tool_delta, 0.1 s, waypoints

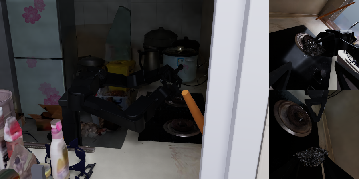R 260 651 1705, 53 39 75, 70 -70 -13, 42. L 254 618 1796, 14 27 -95, -76 -59 -28, 83. Base. Camera 793, 0 34 94, 100 0 0

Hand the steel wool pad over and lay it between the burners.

R492493500504494507458 L507507474499502500502 B500500500
